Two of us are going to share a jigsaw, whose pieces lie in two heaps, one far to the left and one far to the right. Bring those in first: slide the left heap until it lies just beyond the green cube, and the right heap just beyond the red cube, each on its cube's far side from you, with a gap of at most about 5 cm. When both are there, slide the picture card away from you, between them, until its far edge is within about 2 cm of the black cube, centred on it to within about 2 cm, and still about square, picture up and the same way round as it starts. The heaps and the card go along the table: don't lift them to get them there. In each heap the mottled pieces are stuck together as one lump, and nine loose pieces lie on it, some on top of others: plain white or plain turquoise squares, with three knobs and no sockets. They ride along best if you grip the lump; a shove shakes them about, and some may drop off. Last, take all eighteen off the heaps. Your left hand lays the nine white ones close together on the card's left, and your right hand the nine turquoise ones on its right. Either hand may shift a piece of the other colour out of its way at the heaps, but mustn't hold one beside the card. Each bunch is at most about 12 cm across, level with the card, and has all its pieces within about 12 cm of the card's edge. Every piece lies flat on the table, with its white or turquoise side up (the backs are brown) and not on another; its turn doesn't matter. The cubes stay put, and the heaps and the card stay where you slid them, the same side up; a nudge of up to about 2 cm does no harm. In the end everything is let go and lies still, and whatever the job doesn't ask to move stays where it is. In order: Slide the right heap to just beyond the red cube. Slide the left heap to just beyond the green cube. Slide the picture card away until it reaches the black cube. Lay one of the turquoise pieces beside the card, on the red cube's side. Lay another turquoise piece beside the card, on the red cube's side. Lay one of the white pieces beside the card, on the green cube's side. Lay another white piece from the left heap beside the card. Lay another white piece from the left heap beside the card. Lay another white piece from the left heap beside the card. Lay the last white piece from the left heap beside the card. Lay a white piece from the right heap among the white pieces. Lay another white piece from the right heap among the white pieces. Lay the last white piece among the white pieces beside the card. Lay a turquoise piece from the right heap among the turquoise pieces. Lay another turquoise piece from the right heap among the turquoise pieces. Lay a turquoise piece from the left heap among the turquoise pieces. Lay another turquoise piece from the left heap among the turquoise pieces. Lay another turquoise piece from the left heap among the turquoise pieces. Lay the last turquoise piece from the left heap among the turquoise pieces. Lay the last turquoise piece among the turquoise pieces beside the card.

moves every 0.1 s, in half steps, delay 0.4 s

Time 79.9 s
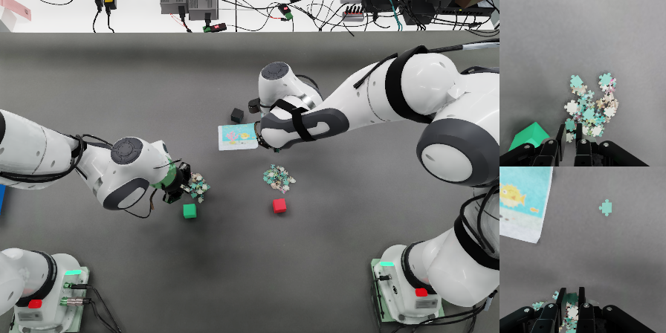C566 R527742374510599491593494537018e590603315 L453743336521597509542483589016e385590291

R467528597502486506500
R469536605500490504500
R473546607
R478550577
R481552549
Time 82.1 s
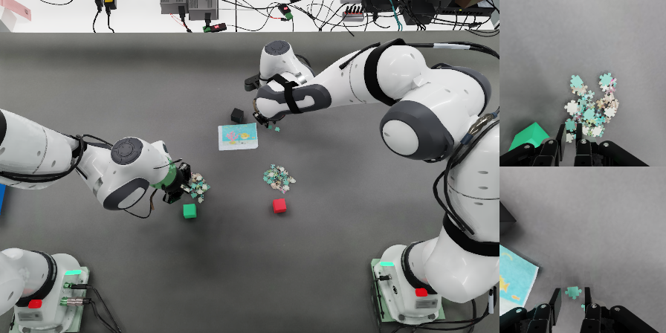C566 R522752403502600494587501550030e586620331 L453743336521597509542483589016e385590292

R502494500
R502494498
R502494496
R503478476 L496504502502510500500
R503460458 L494508502502518500500
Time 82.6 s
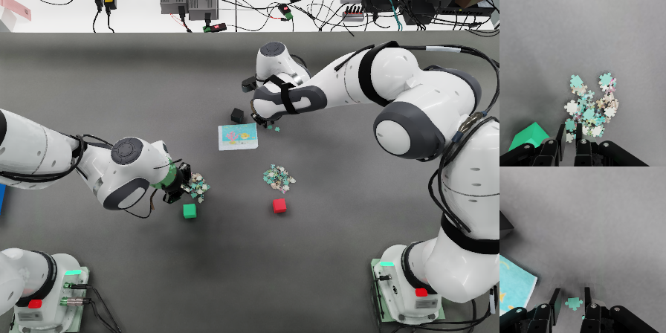C566 R521754404504600494586500551030e585623333 L453743336521597509542483589016e385590292

R504454430500496496500 L492510502504522500510
R511454406500490494500 L494510502504524500510
R515460396500488492500 L494508500504522500509
R519470386498486488495 L496508496502522500500
R523476387498484486495 L496506496502522500500
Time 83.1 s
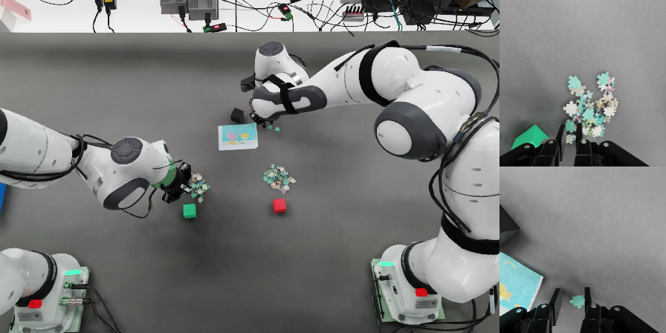C566 R520753403504600494587500550030e585622332 L453744337521597509547482586016e385590292

R525482393500484488500 L496504496504520500500
R523486393500484488500 L496504498504520500500
R525488393498484486500 L496504496504522500500
R525488397498484488500 L494506496504522500500
R525490397498484488500 L494506496504522500500
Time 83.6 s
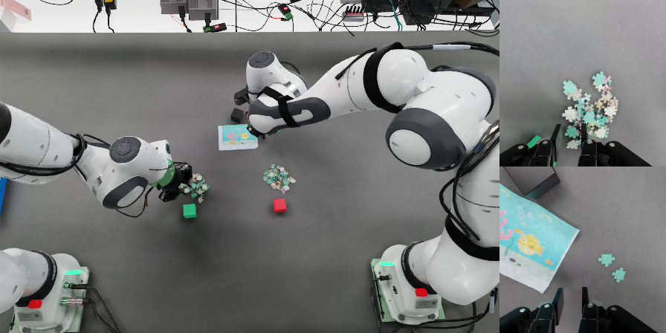C566 R518748387510599493582495557025e585614324 L452746337522597508559480578026e385591295

R525492395498482488500 L494506496504522500500
R525492399498484488500 L494506496504520500500
R525496405498486490500 L494506494504520500500
R524496417498490492500 L494504494502518500500
R526498429500492494500 L494504494502516500500
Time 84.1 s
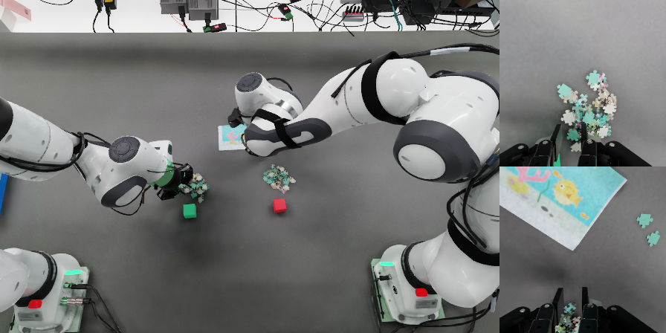C566 R519747367520598494574489566025e583609317 L452747338522597508570478568026e384592297

R528498441500494496500 L494504496502514500500
R525496451500494496500 L494502496502512500500
R525498459 L496504494502510500500
R523498465 L496504494502510500500
R523500469 L496506496502510500500
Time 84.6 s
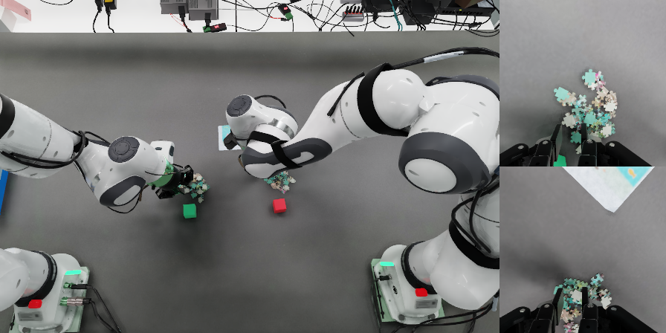C566 R519748354525596494569487571025e582607313 L451748338523597507577478560026e384592299

R521500471 L494506498502510500500
R521500473 L494506500502508500500
R519502472 L494506500502508500500
R517500478 L494506500
R514498482 L496504498
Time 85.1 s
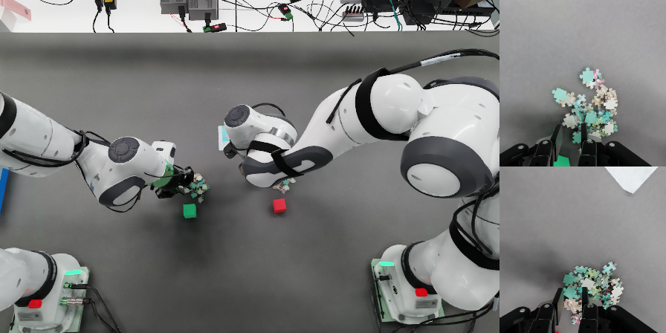C566 R520750348528596493567485573025e582607312 L451748338523597507581477554026e384593300

R514494486 L496502498
R512494488
R514494490
R514496492
R510498494
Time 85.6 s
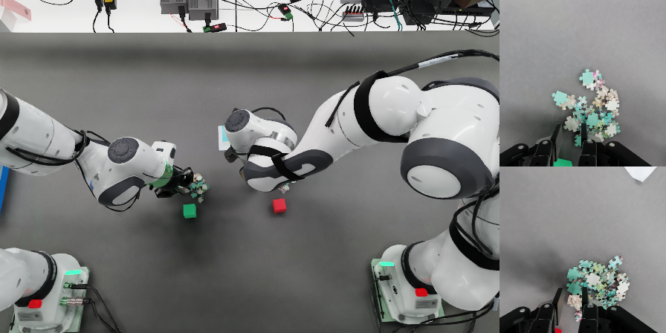C566 R521751346528596493567485573025e581606311 L451749338523597507582477552026e384593301

R504500498
hold
R498504504
R496504504
R496504502
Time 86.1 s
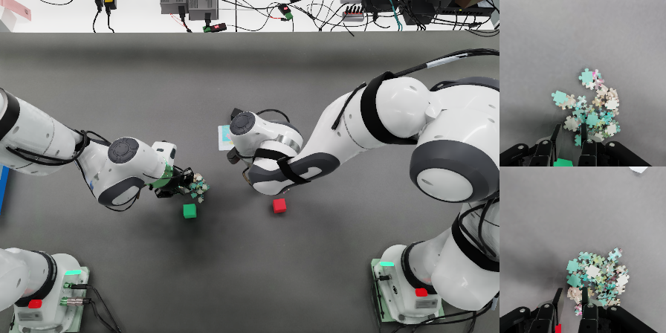C566 R523750344527596495567485573025e583604309 L451749338523597507583476551026e384593301

R496504500
R494504500
R496504500
R496504502
R496504502
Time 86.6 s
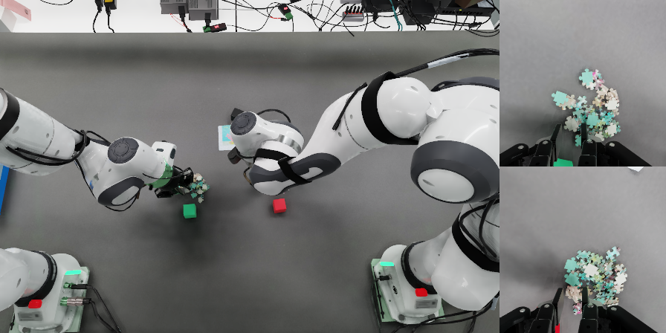C566 R523750345527596495567485573025e583604309 L451749338523597507583476551026e384593301

R496504502
R496504500
R494504500
R494504500 L502504500
R494502500 L500510500
R496502500 L500512500
L500514500
L504516498
L506514498
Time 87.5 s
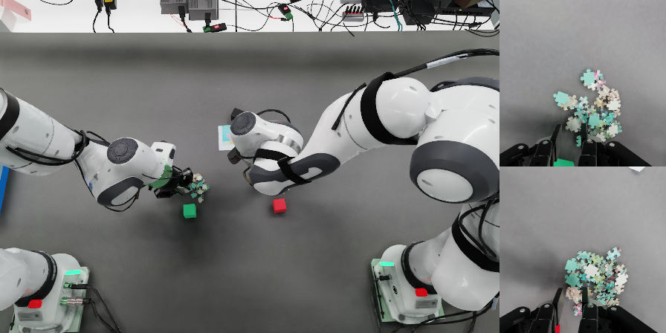C566 R523750345527596495567485573025e583604309 L450750338523597507583476551026e384594301

L508514498
L508512500
L508512502
L508510502
L508508502
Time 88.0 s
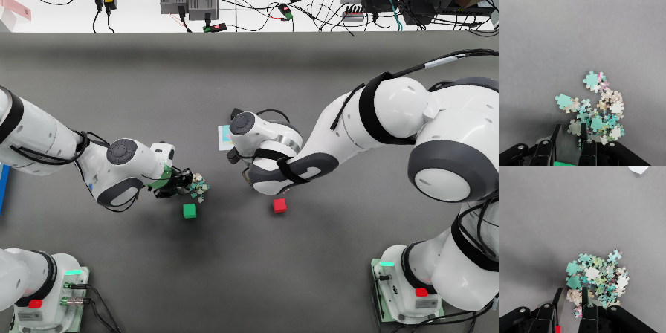C566 R523750345527596495567485573025e583604309 L450751338523597507583476551026e385594302

L508506502
L508506502
L508504504
L508504504
L506502504
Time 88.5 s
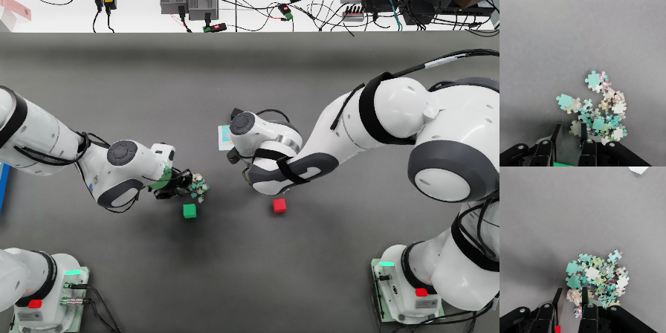C566 R522750345527596495567485573025e583604309 L450752337523597507583476551026e386595303

L504502502
hold
hold
hold
L498500500
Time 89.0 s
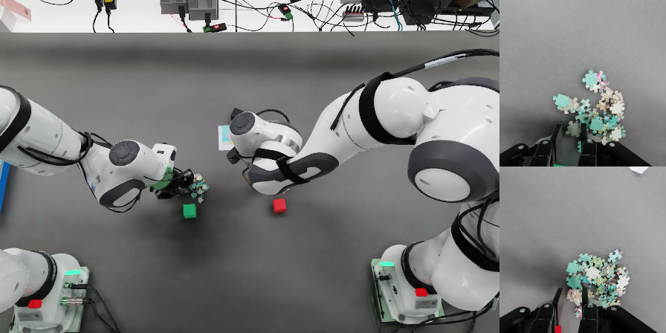C566 R522750345527596494567486573025e583604309 L451753338524597507583476551026e387595303

L498500500500500502491
L498500500500500502491
L500500500500500502492
hold
L496500498
L496500498
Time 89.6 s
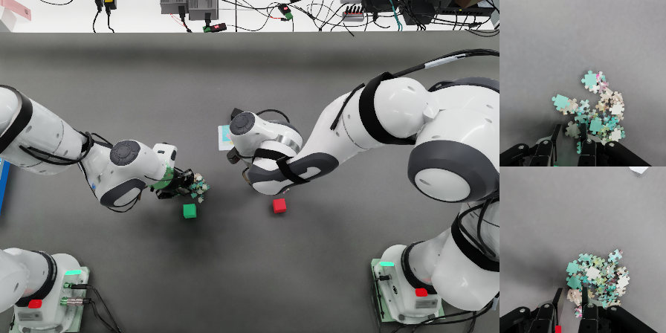C566 R522750345527596494567486573025e583604309 L451753338523597507583476551018e387595303

L496500498
L496500498
L496500498
L496500498
L496492496
L494484496
L494466488
L496450482
L499440478
L499434478
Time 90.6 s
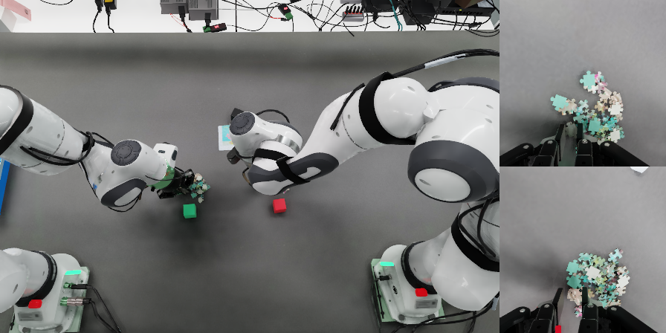C566 R523750345527596494567486573025e583604309 L451753338523597507583477551018e387595303

L490448484
L482462492
L478474499
L480482501
L482484504
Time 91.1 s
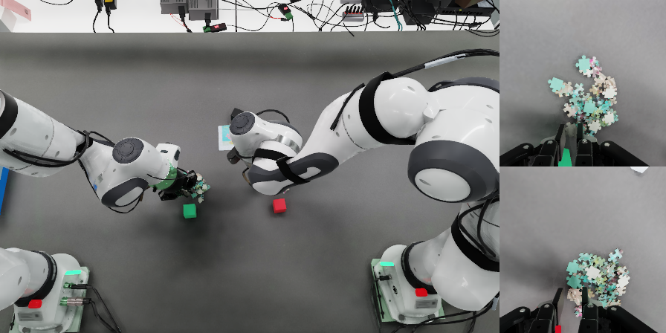C566 R523750345527596494567486573025e583604309 L454748334523597504583478551018e384593300

L486484504
L488484504
L492486504
L496490502
L500494500
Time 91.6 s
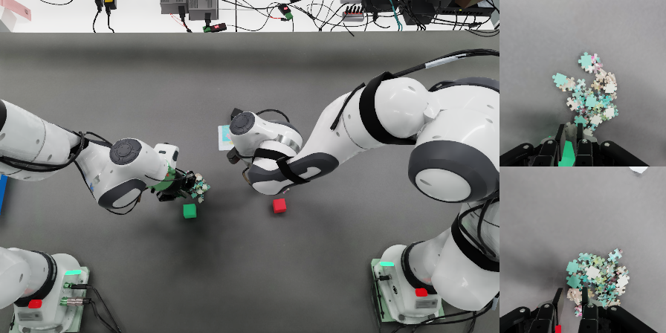C566 R523750345527596494567486573025e583604309 L453746333522597505583478552018e382591297

hold
L504502500
L504504502
L504504502
L504504502
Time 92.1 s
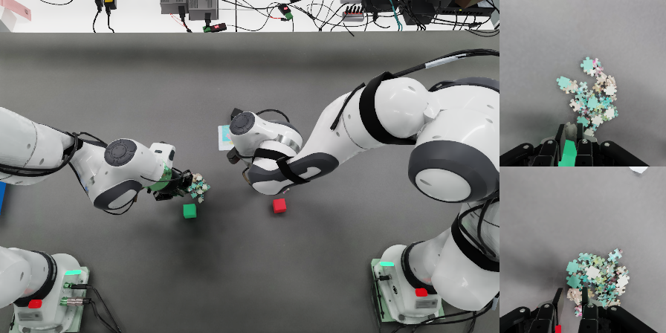C566 R523750345527596494567486573025e583604309 L451743334522597507583477551018e381589294

L504504500
L504504500
L504504500
L504504500
L505504530498502500500
L506506560498506502500
L508506564498506502500
L510512576498512506500
L512516582496518512500
L512520586496522514500
L513520596496526516500
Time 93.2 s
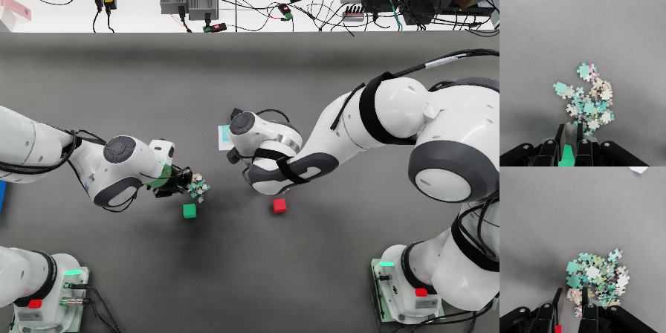C566 R523750345527596494567486573025e583604309 L451742338522597508583477551018e380590295

L515522598498530518500
L515522594498530518500
L515524596496530518500
L513524596495532520500
L513524594495530520500
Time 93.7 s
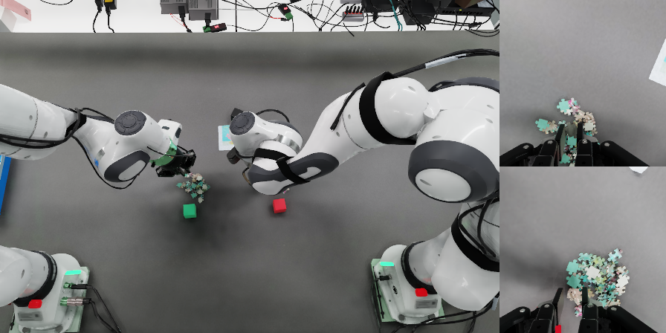C566 R523750345527596494567486573025e583604309 L451742354517598506589482541018e380593302

L511526600496528518500
L511526602496528518500
L509526602496526518500
L509528604498520514500
L509530606498516512500
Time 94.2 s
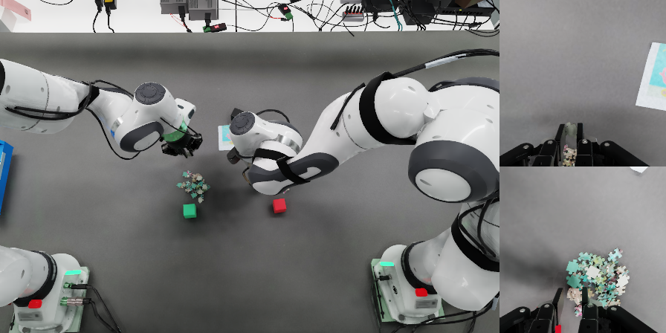C566 R523750345527596494567485573025e583604309 L453743369509600503596491527018e382598311

L507532602500512510500
L505538598500508510500
L505542596500506508500
L504542568500506508500
L503540544500506508500
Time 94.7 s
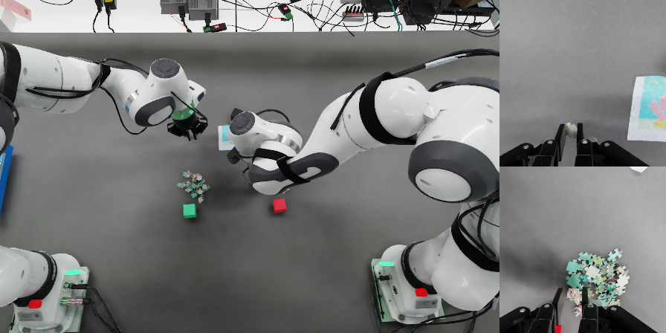C566 R523750345527596494567485573025e583604309 L454744388504600500599496515018e384607321

L501536524500504508500
L498530514500504510500
L496524512502504510500
L494520512502504510500
L492518512502504508500
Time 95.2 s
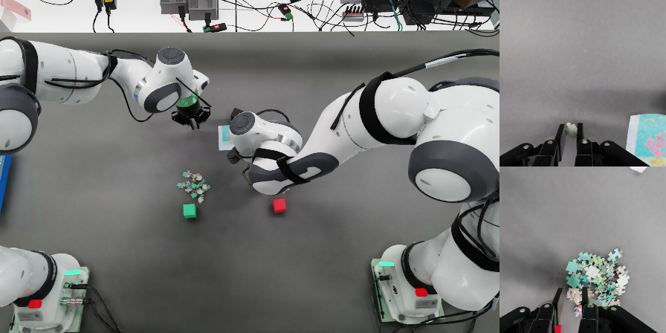C566 R523750345527596494567486573025e583604309 L455750399504600499599496515018e386614328

L492518512502504508500
L492518512502504508500
L492520512502504508500
L494518512502504508500
L494518512502504508500
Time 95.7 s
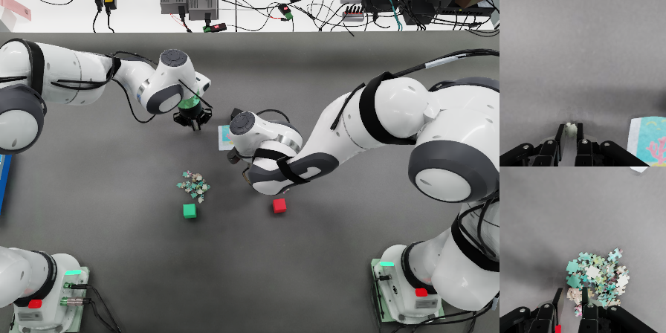C566 R523750345527596494567486573025e583604309 L456751399503600499599497514018e387616329

L494518514502504508500
L494516514502504508500
L496514510502502506508
L496512508500502506508
L496508506500502506507
L496506506
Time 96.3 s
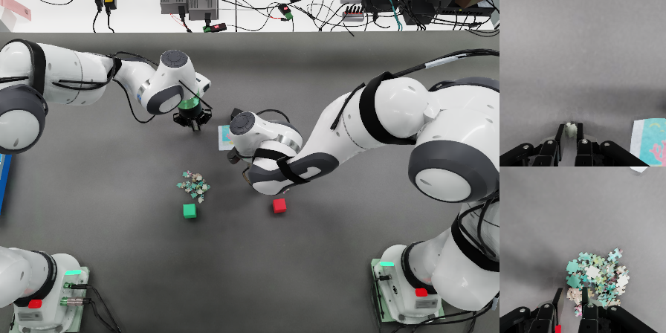C566 R523750345527596494567486573025e583604309 L455752399503600499599498513018e387617329

L498504504
hold
hold
hold
hold
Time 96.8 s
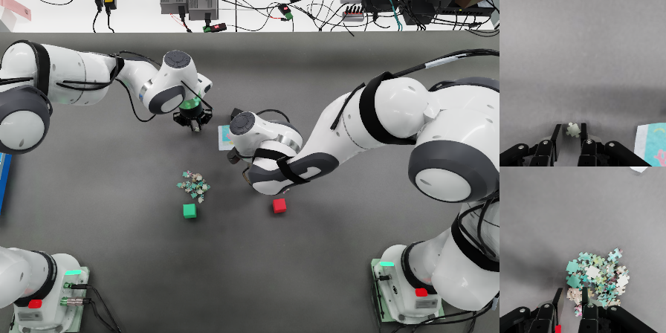C566 R523750345527596494567486573025e583604309 L455754400500600500599500512025e388618330

hold
R522488517500502502500 L500484488
R543474533 L503470478
R543474533 L503468476
R557474540504508504500 L503462460500502500500
R565478542506514504500 L502460444502506502500
R575480546508518506500 L498458428500510502500
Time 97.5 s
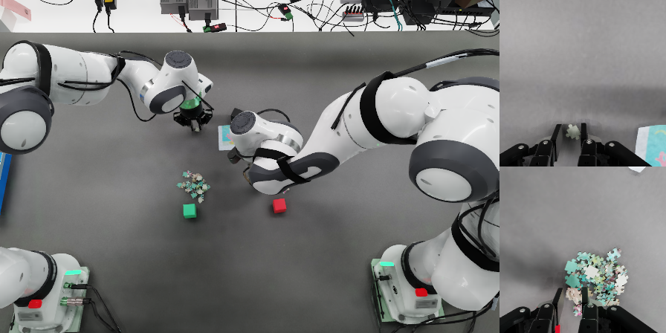C566 R524749346527596494567486573025e584603309 L455754400500600499599500512025e389618329

R559486536506514506500 L492464434500508504500
R561486538506518508511 L490466430502510504500
R563488540508522510511 L488470426502514504500
R571486546510524510509 L490472418502516504500
R555490535508520508500 L490474432502514502500
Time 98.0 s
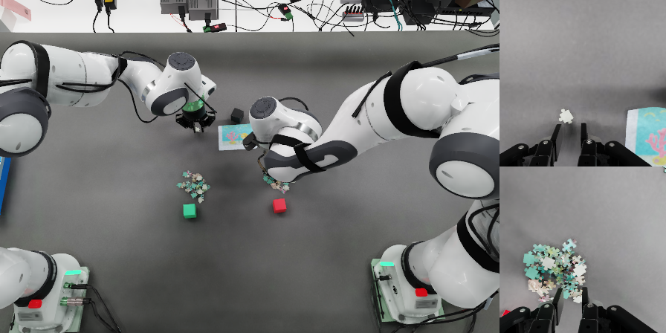C566 R535745354525597494572486568025e591599309 L458751395500600499600501509025e389616327

R559488538508522510500 L490476430502516502500
R559486540508526510500 L490476428504520502500
R565486544508528512500 L492478422504522502500
R575486550510530512500 L494480416504524502500
R579486552510532512500 L496480414502526502500
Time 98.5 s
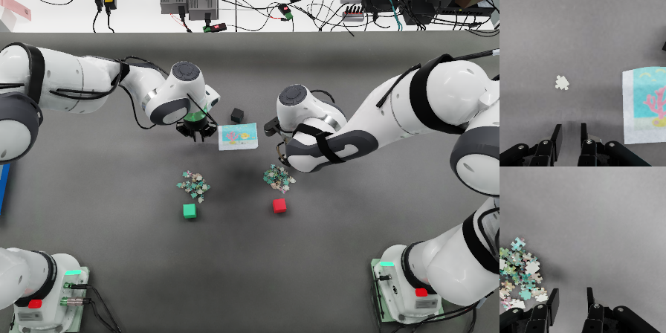C566 R547744361519598495581487557035e598596307 L459749385496600499600504500025e389611323

R577486552508532512500 L494482416502526502500
R577484550508530512500 L494484418502526500500
R575484552506528512500 L492486420502526500500
R577486554506526512500 L492488420502524500500
R555488539506518510500 L490488440502520500500
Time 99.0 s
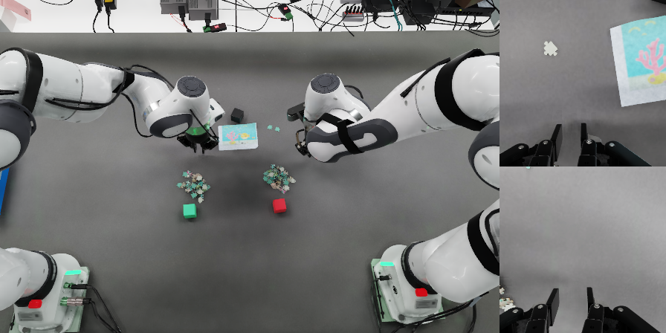C566 R560742370511599497591491541035e605593306 L460748373493600500599507489025e390607318

R553490539504516508500 L490488444502516498500
R547490537504514506500 L489490450502514498500
R547490537504512506500 L489492452502512496500
R545492537504510504500 L489492456502510496500
R535492531504508504500 L489490462502508496500
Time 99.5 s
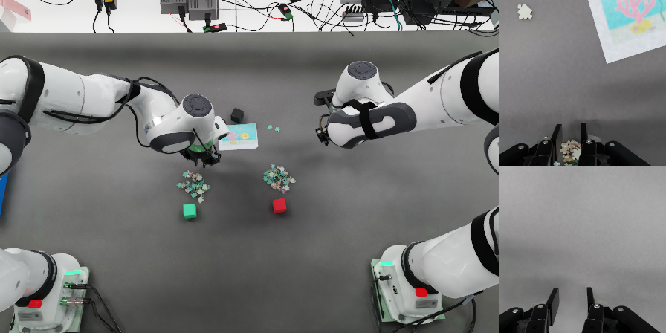C566 R576740379503600498597497523035e611591305 L462749360490599500597510477025e392604314

R527494527 L487490468504506496500
R519494525 L487490474504504496500
R517494522 L489490476504504496500
R515494522 L489490478
R513492524 L489490480
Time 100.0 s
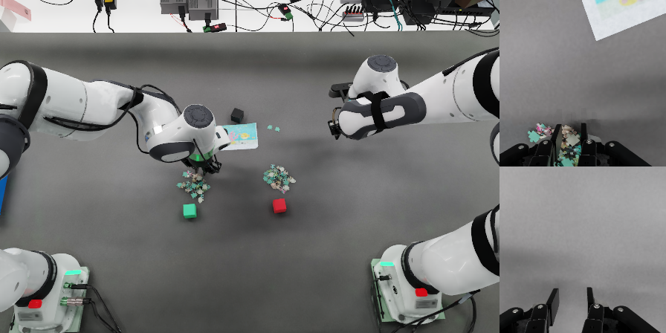C566 R584739384501600499599499517035e613591305 L462750354489599500596510472025e392604313

R513492524 L489492480
R513492526 L489492480
R509494524 L488490482
R503494522 L488490486
R499494520 L488488488
